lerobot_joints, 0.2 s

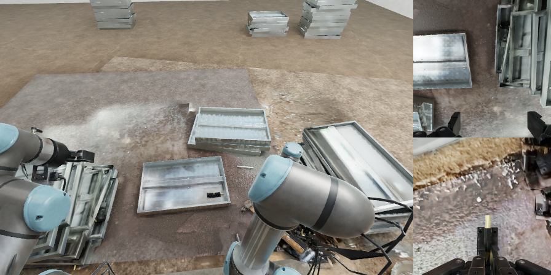R joints 57 -79 126 -137 -90 -105, 447 -440 56, 0 0 -100, -95 31 0, 10. L joints 72 -126 110 -102 -82 -16, 376 363 449, 49 -1 -87, -1 100 -1, 88. Camera -71 -48 1001, 69 -4 -72, -6 -100 0
{"right_j1.pos": 56.8, "right_j2.pos": -79.0, "right_j3.pos": 126.2, "right_j4.pos": -137.2, "right_j5.pos": -90.2, "right_j6.pos": -105.0, "right_grip.pos": 11, "left_j1.pos": 72.0, "left_j2.pos": -125.8, "left_j3.pos": 110.0, "left_j4.pos": -102.0, "left_j5.pos": -81.8, "left_j6.pos": -16.4, "left_grip.pos": 100}

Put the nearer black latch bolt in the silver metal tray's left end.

{"right_j1.pos": 56.7, "right_j2.pos": -81.1, "right_j3.pos": 125.0, "right_j4.pos": -134.1, "right_j5.pos": -90.2, "right_j6.pos": -105.1, "right_grip.pos": 0, "left_j1.pos": 72.0, "left_j2.pos": -125.8, "left_j3.pos": 110.0, "left_j4.pos": -102.0, "left_j5.pos": -81.8, "left_j6.pos": -16.4, "left_grip.pos": 100}
